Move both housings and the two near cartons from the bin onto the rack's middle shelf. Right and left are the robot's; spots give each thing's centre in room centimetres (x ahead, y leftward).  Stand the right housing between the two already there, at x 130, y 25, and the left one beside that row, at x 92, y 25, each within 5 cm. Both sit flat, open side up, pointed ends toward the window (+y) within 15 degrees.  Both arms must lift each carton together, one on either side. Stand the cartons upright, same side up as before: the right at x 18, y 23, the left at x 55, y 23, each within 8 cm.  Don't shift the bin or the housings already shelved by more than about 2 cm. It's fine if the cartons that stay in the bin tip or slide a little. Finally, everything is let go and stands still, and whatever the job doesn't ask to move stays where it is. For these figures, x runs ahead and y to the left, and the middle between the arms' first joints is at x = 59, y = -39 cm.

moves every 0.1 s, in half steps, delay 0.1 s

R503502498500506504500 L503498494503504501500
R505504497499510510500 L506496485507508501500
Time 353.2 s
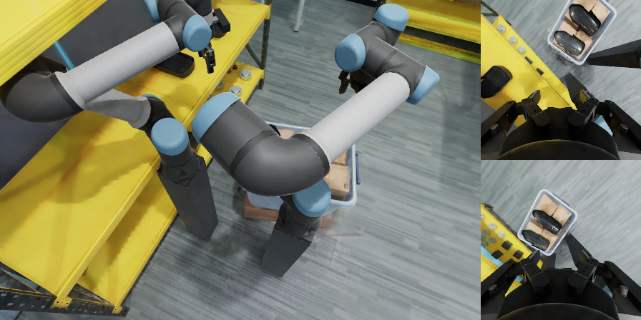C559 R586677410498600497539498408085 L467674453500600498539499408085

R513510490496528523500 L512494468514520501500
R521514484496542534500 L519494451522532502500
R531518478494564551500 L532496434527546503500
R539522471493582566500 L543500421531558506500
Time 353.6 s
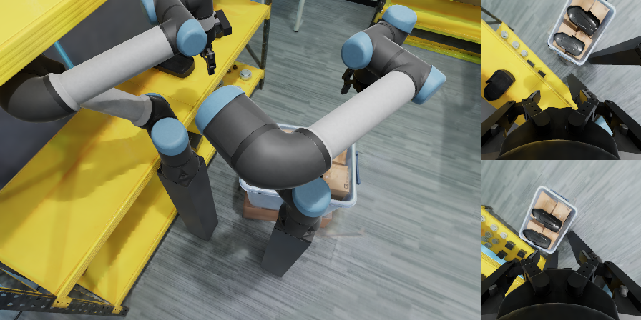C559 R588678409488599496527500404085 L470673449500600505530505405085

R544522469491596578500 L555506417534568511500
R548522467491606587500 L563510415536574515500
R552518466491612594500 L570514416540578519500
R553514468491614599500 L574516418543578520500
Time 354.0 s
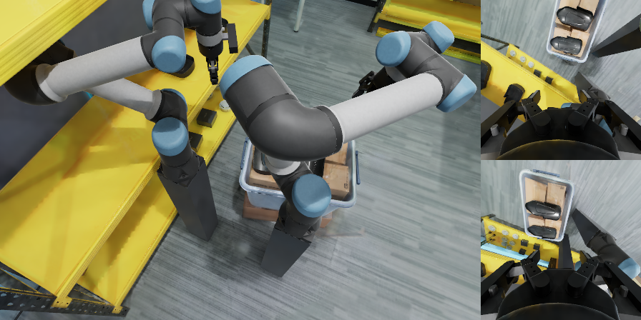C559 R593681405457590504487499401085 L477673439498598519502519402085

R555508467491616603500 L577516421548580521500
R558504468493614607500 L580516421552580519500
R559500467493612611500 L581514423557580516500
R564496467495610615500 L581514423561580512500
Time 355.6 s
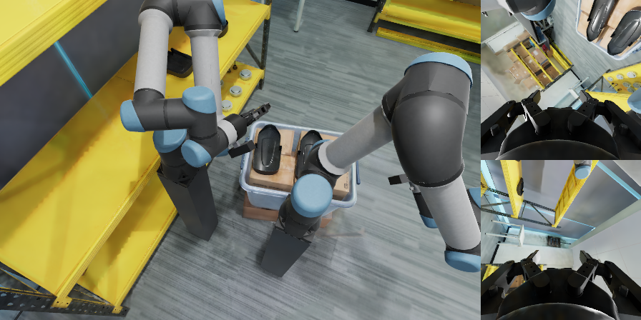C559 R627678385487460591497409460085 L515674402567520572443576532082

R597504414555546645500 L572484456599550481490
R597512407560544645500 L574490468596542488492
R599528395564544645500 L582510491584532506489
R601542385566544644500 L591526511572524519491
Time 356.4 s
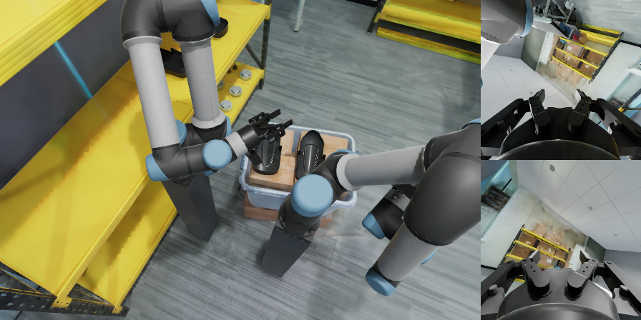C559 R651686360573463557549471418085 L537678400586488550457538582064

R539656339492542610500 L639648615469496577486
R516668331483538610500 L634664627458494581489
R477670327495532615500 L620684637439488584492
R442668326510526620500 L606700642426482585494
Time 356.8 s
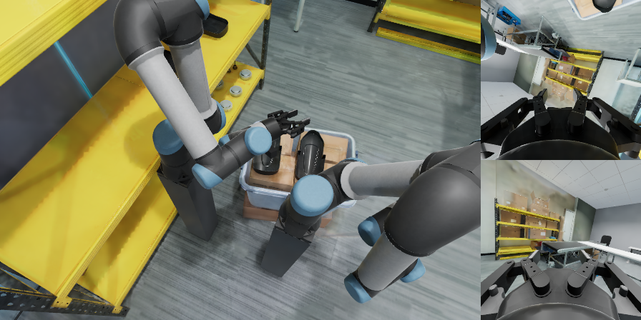C559 R657705340590504543543489410085 L555695413583522550445531577052

R404648336537522624500 L585718641413470582500
R374630346562522624500 L567734634405460580500
R349602364579518618500 L549750617409452575500
R336580381591516610500 L534762598416446572500
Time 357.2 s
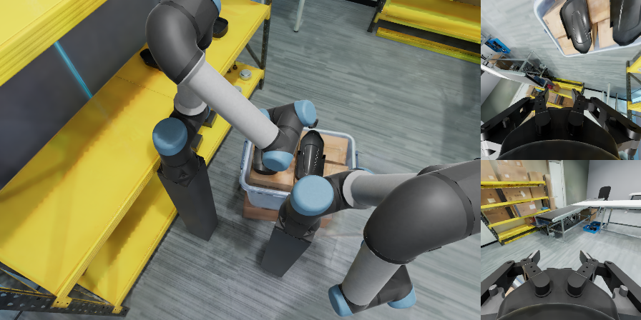C559 R646724320582543538530523408085 L566722428563565544426533558050

R327558399593508602500 L522772577434446566500
R325542412591502594500 L514780558448448563500
R327528427583486591500 L507780542466454558500
R329520435575474589500 L504778528479460553500
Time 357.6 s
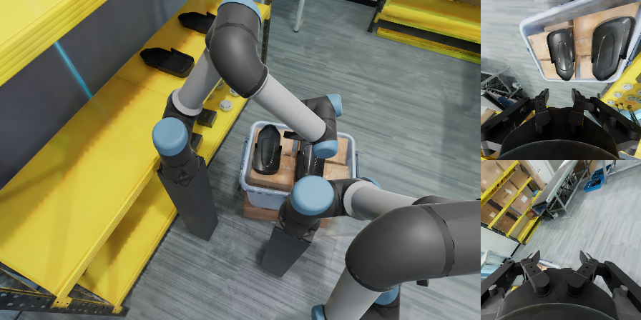C559 R626731307562557554508564424085 L570754437533588533408522532050

R343514448557448590500 L502762515493470545500
R355512457544428588500 L501744506502480537500
R384508468527412581500 L501704506506488527500
R407506476516402574500 L500670509507494517500
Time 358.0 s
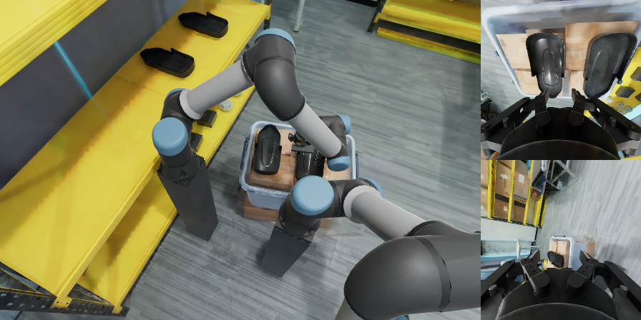C559 R607733301525558578495581441085 L571784439513593533402506521050

R437502482506414556500 L498624508506496510500
R460500486501430543500 L498588508503498505500
R476500490500452525500 L497556506
R488498495500472516500 L496532505
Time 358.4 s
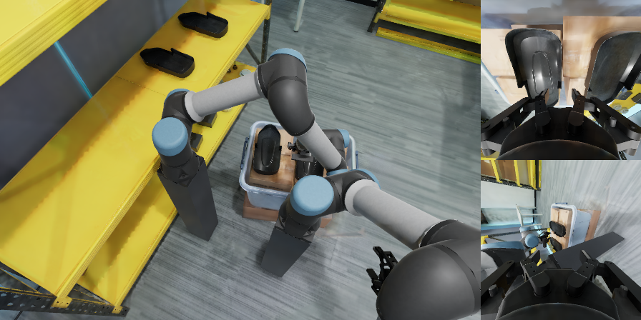C559 R600734299484557581497581442085 L571798440509593535402502519050

R495500498500484509500 L495518503
R497500502500492504500 L495510503
L497506502
L497504502
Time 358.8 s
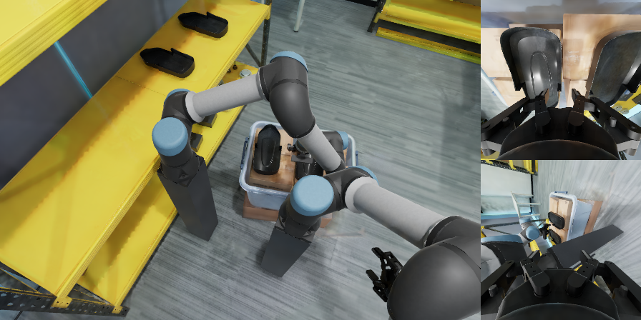C559 R599734299477557579498581441085 L571800440509593535402502519050

L497504502
L497502502
hold
hold
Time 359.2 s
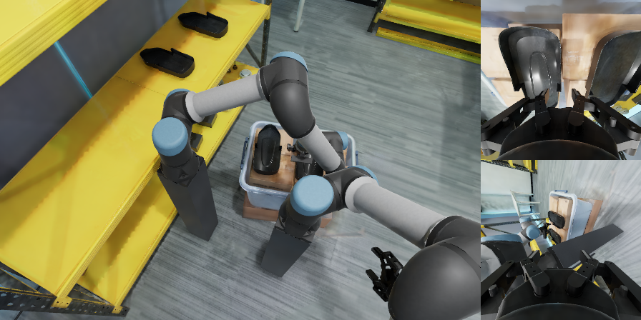C559 R599734299476556579498581442085 L571801440509593535402502519050

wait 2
L501508502
L500518504497500499500
L502540508495498498500
L504560511492498498500
L505574513492498498500
L508582514495498498500
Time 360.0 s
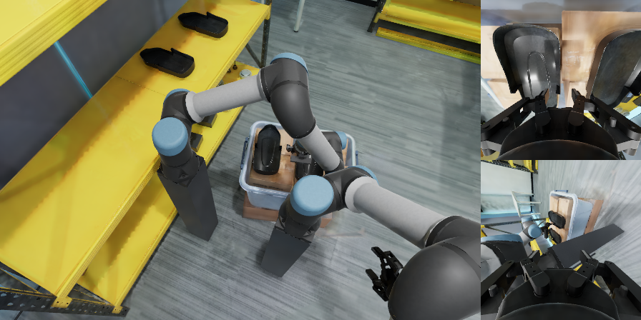C559 R599734299477556579498581442085 L571806441509594533402503519050

L507576512
L506568510
L505552509499500498460
L506538506499500498460
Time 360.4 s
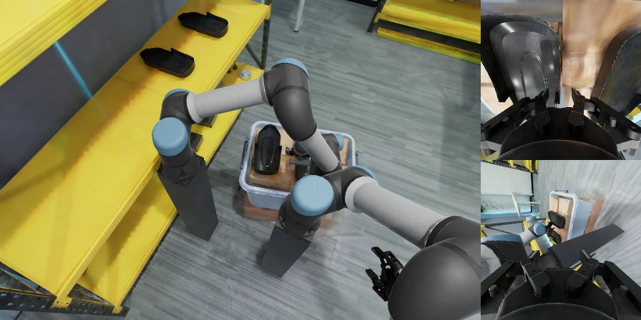C559 R599734299477556579498581442085 L571815443509594532402503518050

L505524504499500498460
L504514503
L503508501500500500460
L503504498500500500475
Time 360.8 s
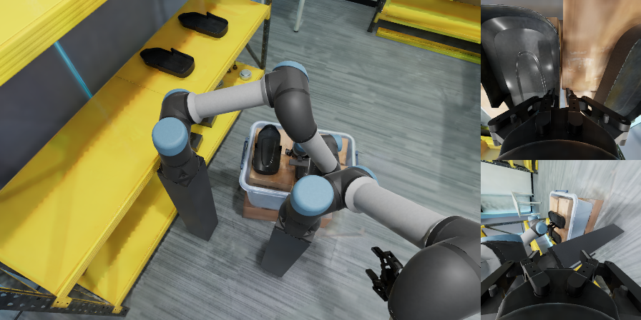C559 R599734299477556579498581442085 L571817443509594532402503518011

L503502498500500500489
L502500499500500500490
L502492499500500500494
L499484498500500500493
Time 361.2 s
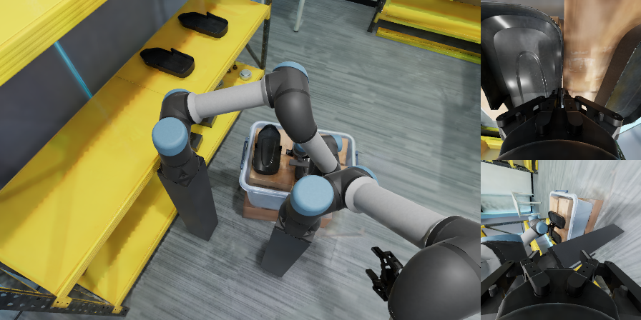C559 R599734299477556579498581442085 L572818443509594532402503518007

L499458498500500500493
L500430500
L502400499
L502380499
L502388499
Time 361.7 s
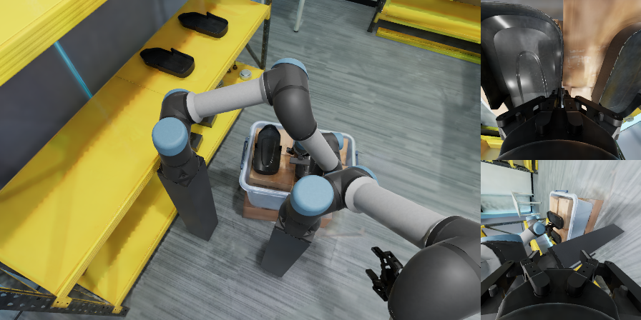C559 R599734299477556579498581442085 L572810443509594532402503518007

L502400499
L502430499
L502452499
L502470499
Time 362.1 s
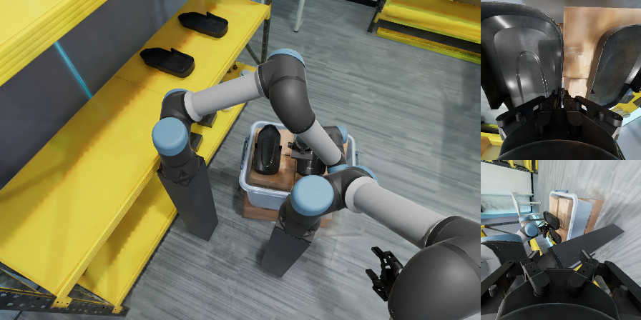C559 R599734299477556579498581442085 L572800443509594532402503518007

L502480499
L502486499
L502488499
L502490499
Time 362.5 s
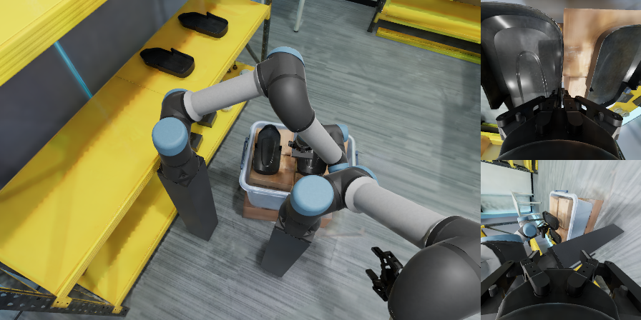C559 R599734299477556579498581442085 L572799443509594532402503518007

L502494499
hold
hold
hold
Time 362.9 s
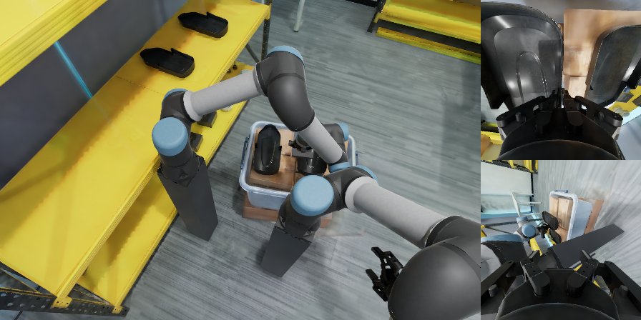C559 R599734299477556579498581442085 L572798443509594532402503518007

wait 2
L500494500
L502484499
L488460507497498504493
L476438514496496509493
L449416549494482510493
L426400582492468511493
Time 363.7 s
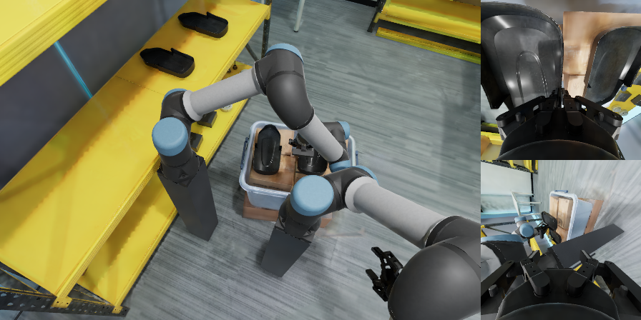C559 R599734299477557579498581442085 L570793444507595531401502517007

L407392620493452508493
L394390650496438505493
L385396671497430504493
L380400683499426503493
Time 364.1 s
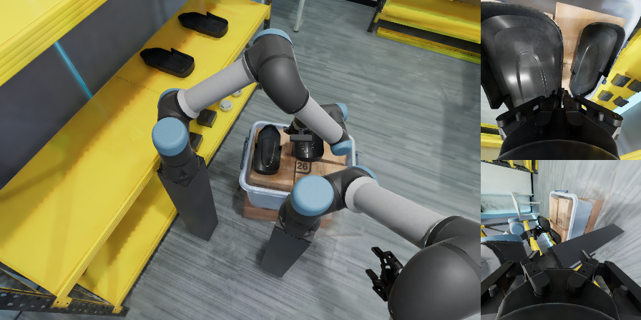C559 R599734299477557579498581442085 L560780459498596529400499496007

L374406689500426500493
L373410692500428500493
L369414694500430500493
L367418693500432500493
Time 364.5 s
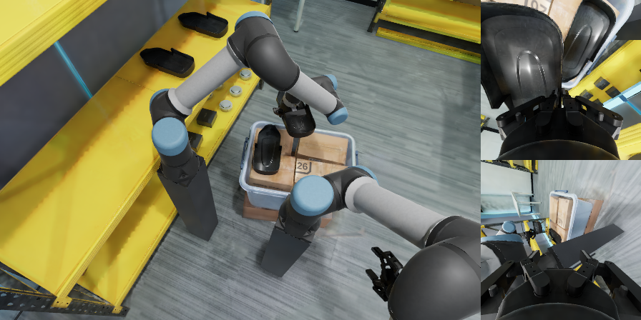C559 R599734299477557579498581442085 L545769481488596527406498467007

L361420691500436500493
L358424689500438500493
L352426687502442499493
L348428685502444499493
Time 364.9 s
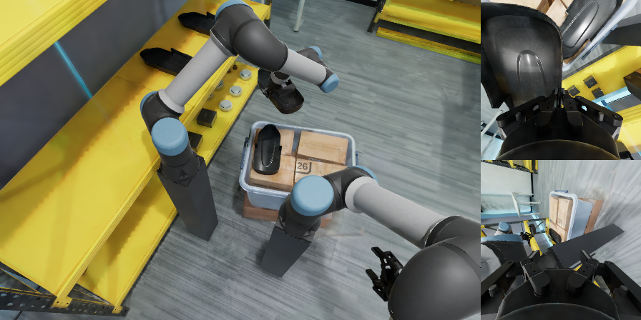C559 R599734299477557579498581442085 L529760504482596523418498443007

L341434680502448499493
L335438676500450500493
L326446669500454500493
L320452666498456501494
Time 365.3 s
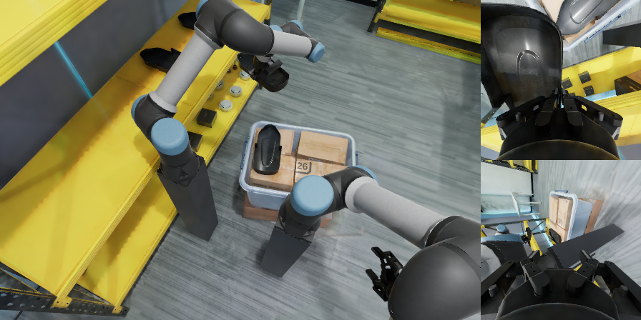C559 R599734299477557579498581442085 L510751525478596519432499427007

L313456658498460501494
L309460654498462501494
L302464646498466501494
L296468640498468501494
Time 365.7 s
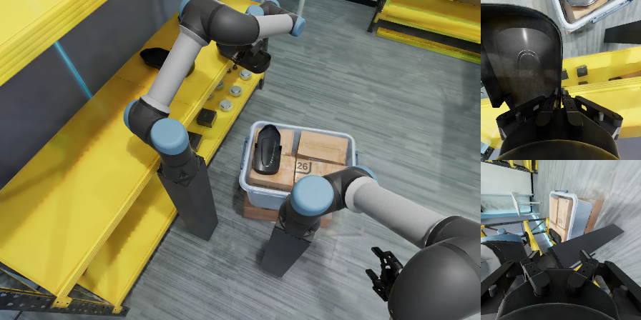C559 R599734299477557579498581442085 L489745545475596515445499416007

L290474632500472500494
L286478625500476500494
L281486617500480500494
L277492610498484501494
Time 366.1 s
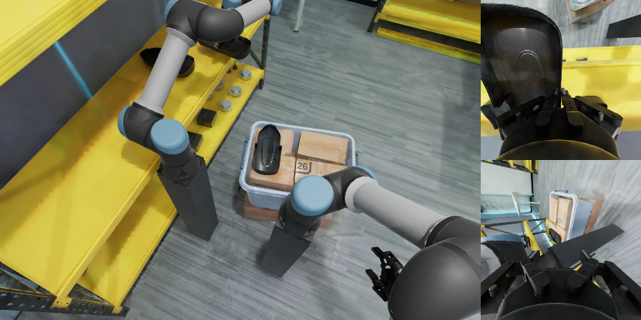C559 R599734299477557579498581442085 L464741561474596512455499411007

L284510597498488501494
L291528586498492501494
L325556567
L357580552
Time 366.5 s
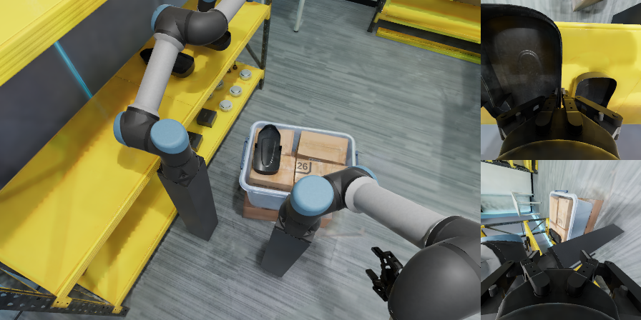C559 R599734299477557579498581442085 L440741573473596511459499409007

L400592535
L432596522
L459586513
L476574506
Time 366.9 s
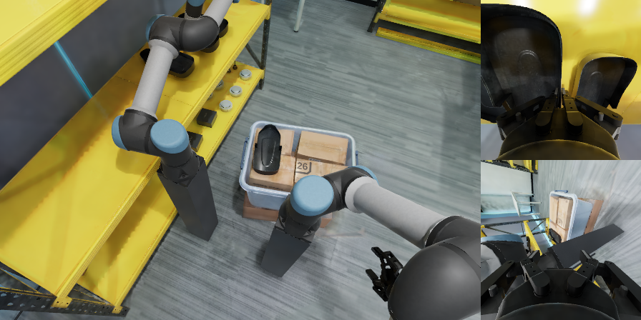C559 R599734299477557579498581442085 L429751577473596510460498409007

L486556503
L489544501
L493532499500498500526
L493524499500498500526
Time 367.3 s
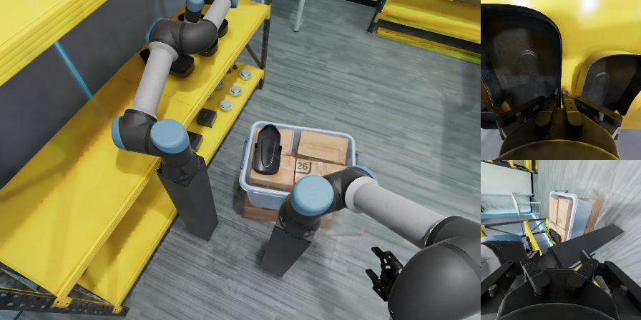C559 R599734299477557579498581442085 L427756577473596510460499409007

L495518498500498500526
L495514498500500500526
L495512498498500501520
L495512498
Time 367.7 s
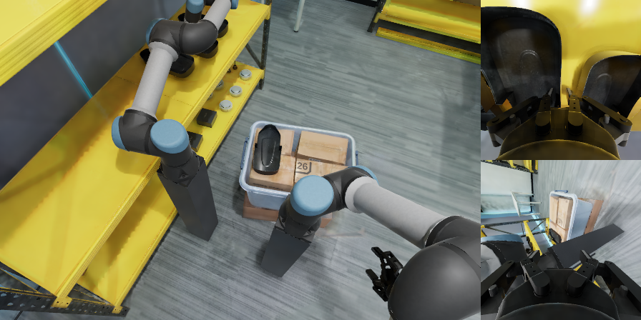C559 R599734299477557579498581442085 L427757577473596511460499408032

L495508498
L495508498
L497504499
hold
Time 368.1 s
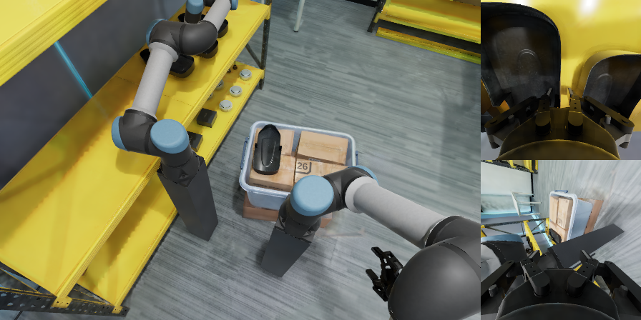C559 R599734299477557579498581442085 L427759577473596510460498408032

hold
hold
hold
hold
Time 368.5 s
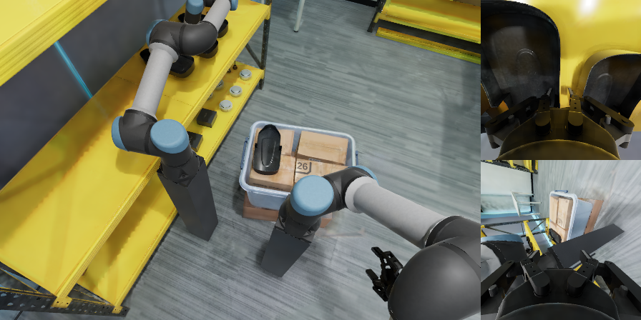C559 R599734299477557579498581442085 L427759577472596510460498408032

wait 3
L502492499
L502486499
L504464500
L508442498
L517408490
L527382483498502501500
L554372457493510504500
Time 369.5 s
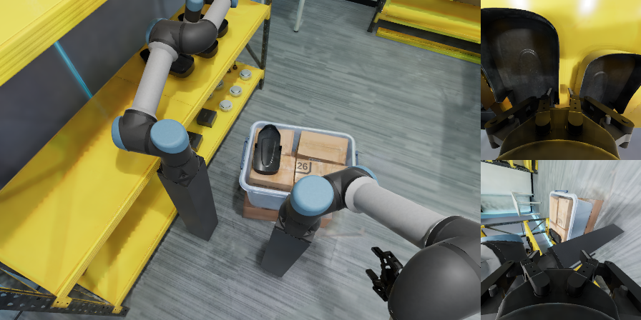C559 R599734299477557579498581442085 L428752576472596509460497408032

L580372433485516506500
L615404402477526508500
L643436379470532508500
L666476358465538508500
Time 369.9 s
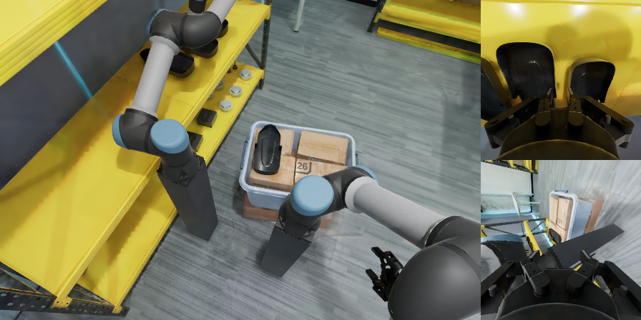C559 R599734299477557579498581442085 L438739568470595505453490412032

L681506345463542507500
L687530334464546506500
L691546328466548505500
L689556325471548502506
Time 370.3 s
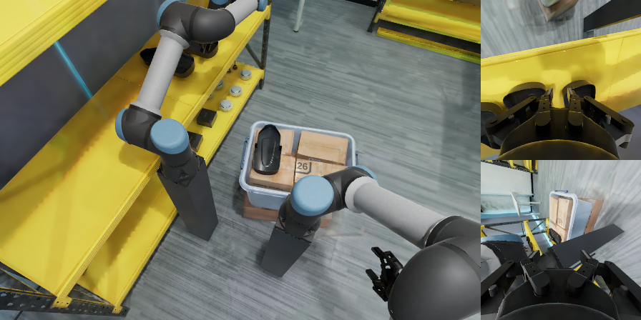C559 R599734299477557579498581442085 L460741549467594495439475424032

L688564323476550502506
L684568320480550497510
L682570317484550495510
L678572314486552492510
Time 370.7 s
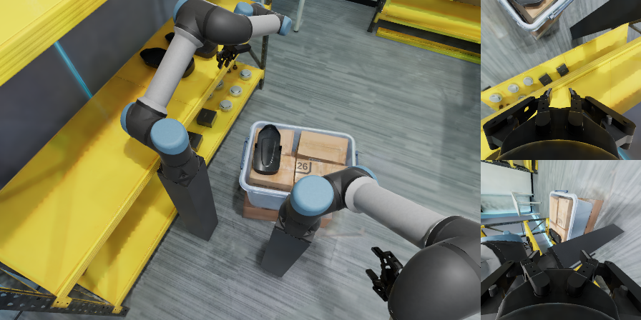C559 R599734299477557579498581442085 L482749528466594492426468441038

L677572313490552490507
L674572310492554486509
L671572309495554482507
L670572307496554477506
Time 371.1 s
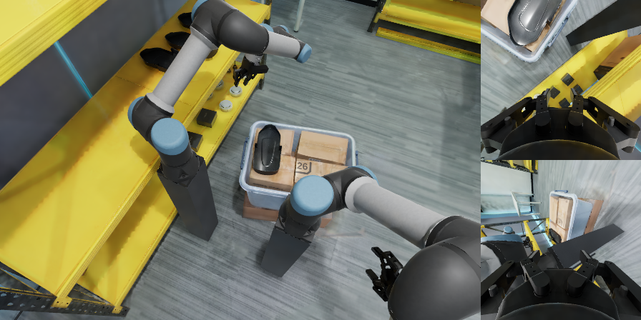C559 R599734299477557579498581442085 L503759506468595495414469460045

L669574306497556474505
L667574302500556470500
L664576301500556468500
L662580301501556465500
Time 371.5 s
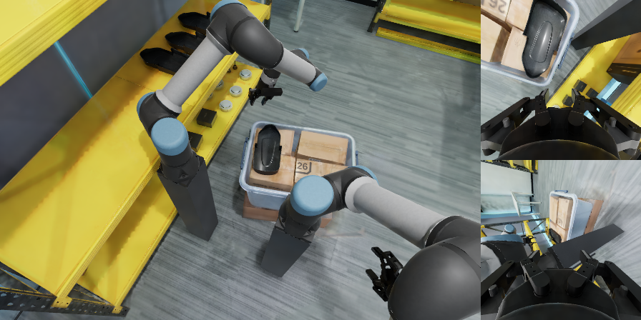C559 R599734299477557579498581442085 L523768483478597501404478482050

L658584303499556462500
L646596314499552462500
L635606327500550463500
L605612364500538470500
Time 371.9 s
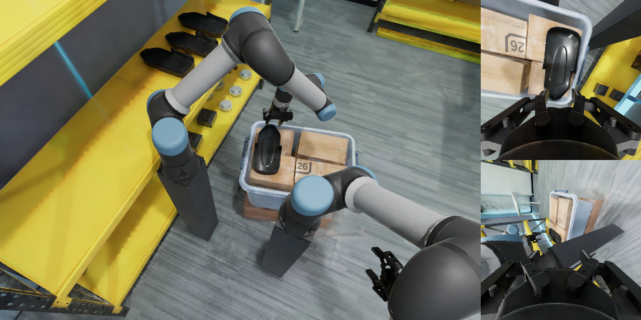C559 R599734299477557579498581442085 L542779460493600504400493504050

L577620400499528478500
L547604437499518487500
L525586463501510493500
L513560482500506496500
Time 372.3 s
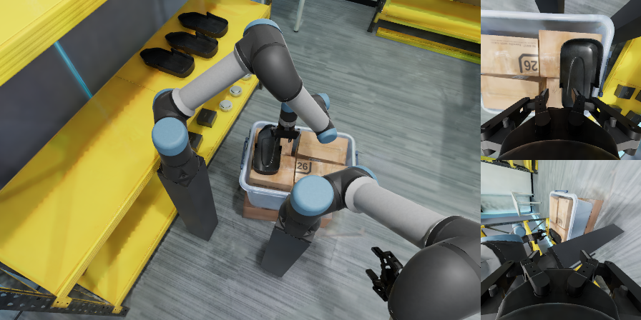C559 R599734299477557579498581442085 L551792449503600504401502515050

L506536490
L503520496
L503510496
L501506497
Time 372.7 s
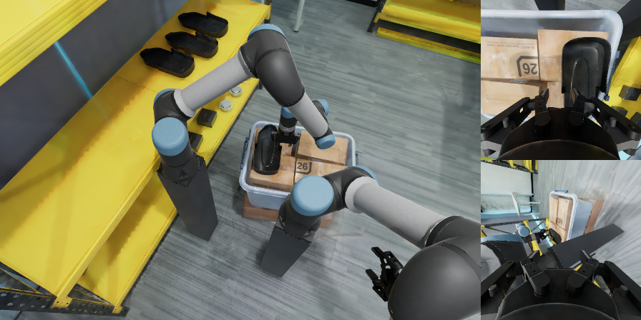C559 R599734299477557579498581442085 L551796448503600504401503516050

L501504497
hold
hold
hold
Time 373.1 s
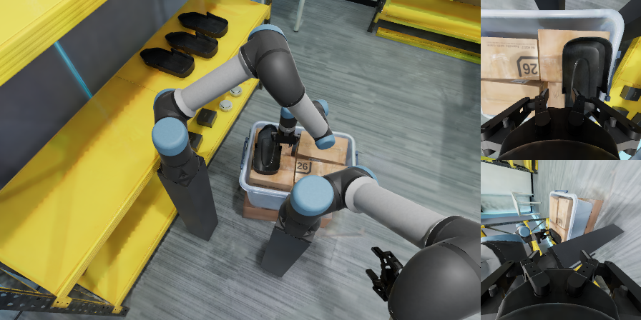C559 R599734299477557579498581442085 L552797448504600504401503516050

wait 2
L498510501
L498518501
L497542502503502496500
L495564503503502494500
L497580502503502494500
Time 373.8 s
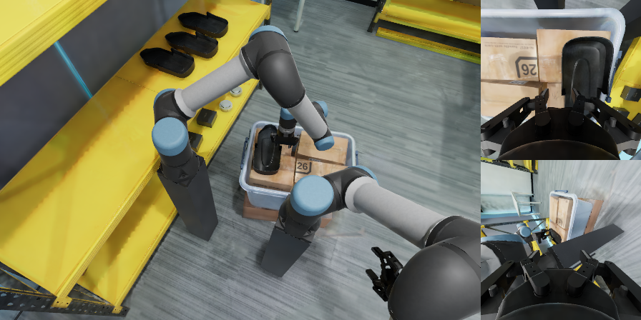C559 R599734299477557579498581442085 L551800448504600504401504517050

L497590504502502495500
L499584503
L499574503
L502556503502500499460
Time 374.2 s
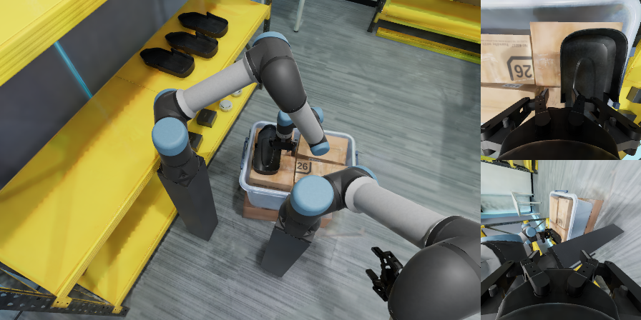C559 R599734299477557579498581442085 L551810448506600505402505518050

L502540503502500499460
L502524503502500499460
L504514503
L504506503500500500460
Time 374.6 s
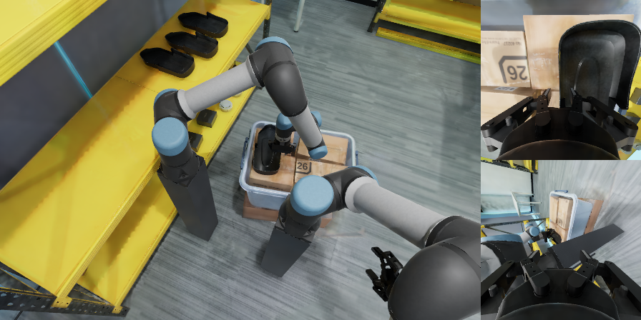C559 R599734299477557579498581442085 L550815448507600505402506518026

L504502503500500500475
L504500503500500500489
L504500503500500500490
L501492502
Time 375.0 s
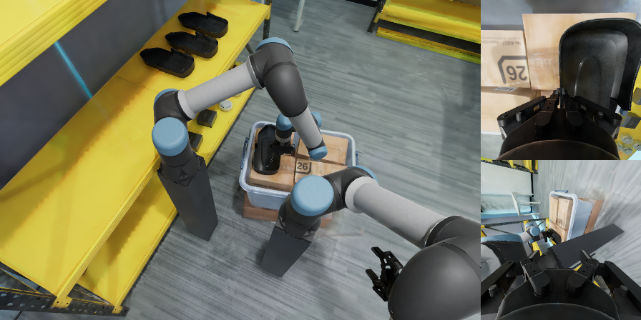C559 R599734299477557579498581442085 L551815448507600505402506518003

L501486502
L501458502
L501432502
L501402502
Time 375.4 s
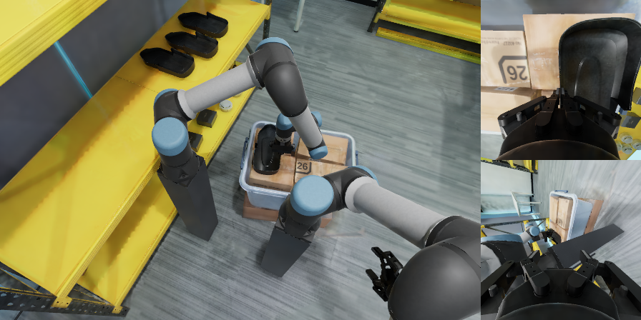C559 R599734299477557579498581442085 L551813448506600505402505518003

L501382502
L501388502
L501402502
L499430503
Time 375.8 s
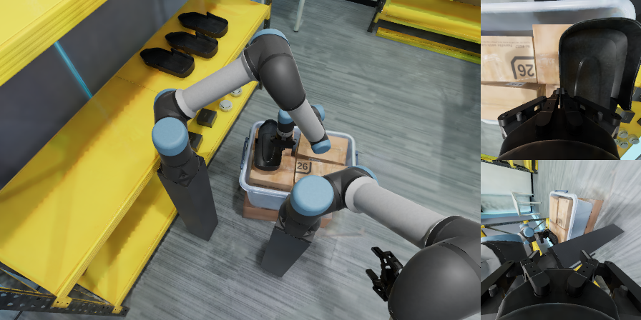C559 R599734299477557579498581442085 L551801448506600505402505518003

L499454503
L499472503
L499482503
L501488502
